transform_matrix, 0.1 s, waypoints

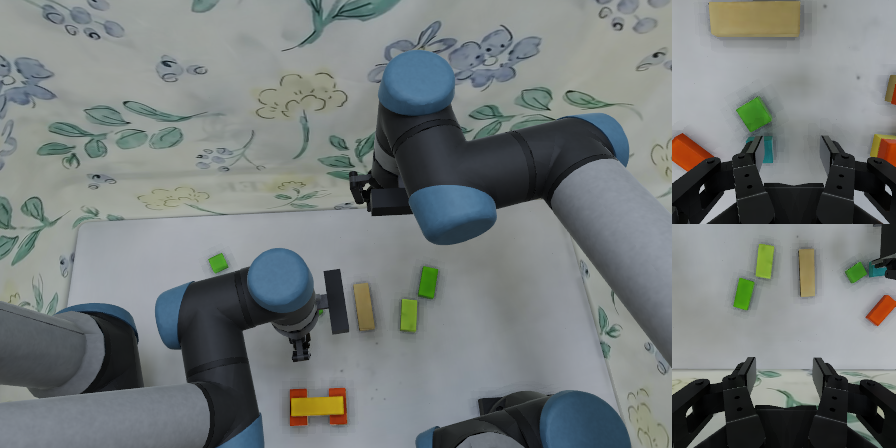R 344 -102 220, 0 0 -100, 0 100 0, 50. L 195 56 55, 0 -1 -100, -100 -9 1, 50. Camera 9 -10 931, 40 0 -92, -5 -100 -2
right matrix: -1.000 0.002 -0.003 0.344 0.002 1.000 0.003 -0.102 0.003 0.003 -1.000 0.220; gripper: 0.050
left matrix: 0.094 -0.996 -0.005 0.195 -0.996 -0.094 -0.006 0.056 0.006 0.005 -1.000 0.055; gripper: 0.050

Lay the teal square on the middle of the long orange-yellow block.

right matrix: -1.000 0.002 -0.005 0.344 0.002 1.000 -0.001 -0.102 0.005 -0.001 -1.000 0.221
left matrix: 0.087 -0.996 -0.006 0.223 -0.996 -0.087 -0.003 0.076 0.002 0.006 -1.000 0.049
